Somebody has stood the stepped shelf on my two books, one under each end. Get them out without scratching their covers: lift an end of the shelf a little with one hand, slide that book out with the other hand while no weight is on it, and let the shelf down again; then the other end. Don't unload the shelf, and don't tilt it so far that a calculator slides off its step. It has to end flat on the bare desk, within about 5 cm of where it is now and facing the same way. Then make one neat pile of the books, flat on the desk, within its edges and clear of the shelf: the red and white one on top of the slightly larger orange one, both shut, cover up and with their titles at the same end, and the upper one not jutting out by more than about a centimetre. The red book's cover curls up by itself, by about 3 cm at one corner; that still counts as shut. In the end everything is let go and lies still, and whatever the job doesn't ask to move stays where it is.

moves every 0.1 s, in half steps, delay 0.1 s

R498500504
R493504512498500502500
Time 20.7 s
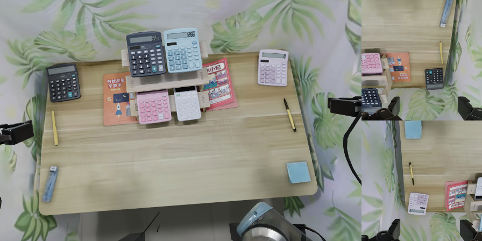C572 R593633303495588547400498493088 L410631288494586550400498491087

R484508527496498504500
R473516546492498505500
R455524569488498505500
R433534589485498507500
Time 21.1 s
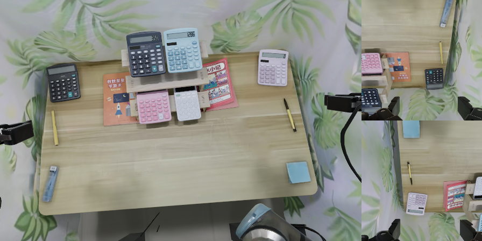C572 R591634305494589545400497492088 L410631288494586550400498491087

R408548610483498507500
R377562625482496505500
R342578637480496505500
R301596640480496501500
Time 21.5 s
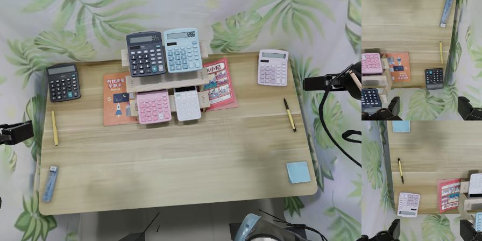C572 R581639318491592539401493491088 L410631288494586550400498491087

R336578606484498501500
R302592600486498499500
R269608590486498497500
R309590568490498497500
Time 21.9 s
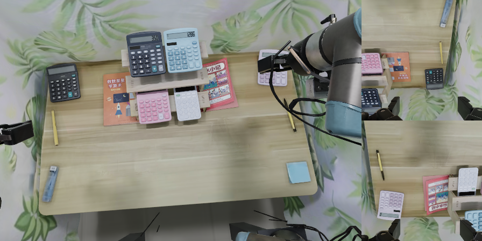C572 R560650332489594532401492490088 L410631288494586550400498491087

R265610557490498495500
R229630539492498493500
R276606524494498494500
R239628503496498494500
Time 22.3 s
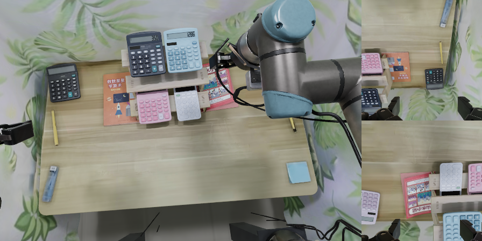C572 R532663340491596528401493490088 L410631288494586550400498491087

R306596496
R267618473500498494500
R235636447500498494500
R283614450
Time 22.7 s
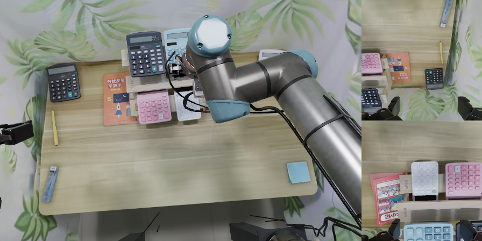C572 R505676340493596526401496489088 L410631288494586550400498491087

R261630425502498494500
R326596439
R308610416504500496500
R299620395504500496500
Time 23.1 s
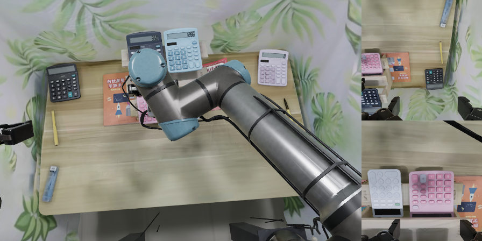C572 R477691333495596527401498488088 L410631288494586550400498491087

R340598412
R339602398504498498500
R353598397506498498500
R367590400506498498500
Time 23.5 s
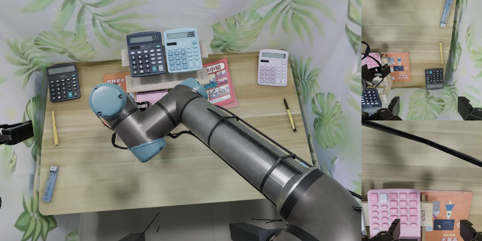C572 R456703322496596528401499488088 L410631288494586550400498491087

R396572418
R430550443
R458530465
R479516482
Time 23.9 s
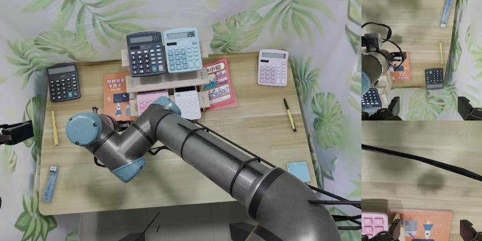C572 R443712311496595530401500487088 L410631288494586550400498491087

R489508491
R494504498
hold
hold
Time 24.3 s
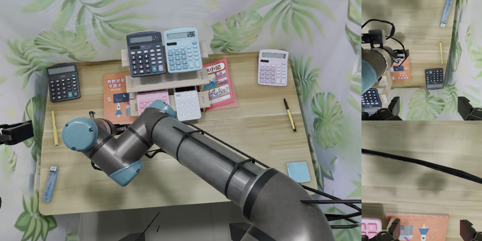C572 R441714310496595531401500487088 L410631288494586550400498491087

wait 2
L502500502
L507500513498506502500
L514502527494514506500
L525504546491524507500
L535506565487536511500
L544510583483546513500
L553518602481554515500
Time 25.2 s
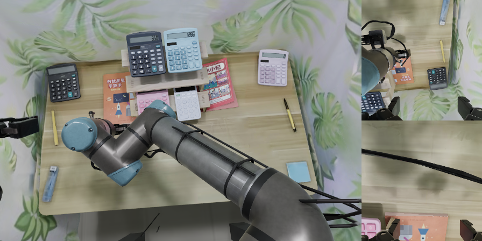C572 R441714310496595531401500487088 L412632293496588548400495500087

L559526621479562517500
L566536635479570517500
L572548648477576514500
L575562658477582512500
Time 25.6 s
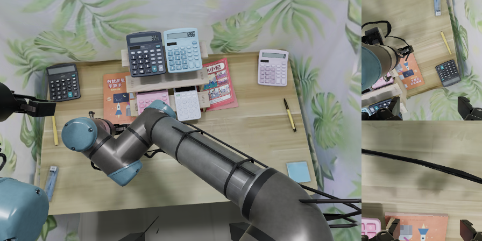C572 R441714310496595531401500487088 L419635307501592540404490526087

L578576664477586510500
L578590668479588509500
L578604668481590507500
L576616666482588505500
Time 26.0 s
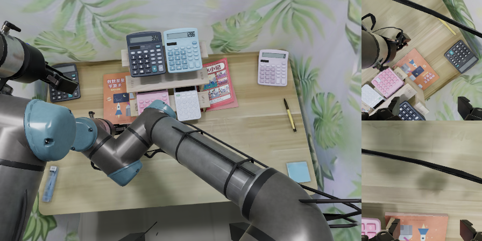C572 R441714310496595531401500487088 L429643326509595529420489558087

L573628662484586501500
L569634653486584499500
L564638641488580495500
L559638629490574493500
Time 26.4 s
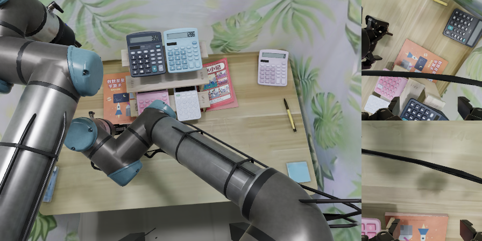C572 R441714310496595531401500487088 L438658345516597517446494584087

L552634614492566493500
L545624598495558492500
L536610581494550494500
L527590564496540494500
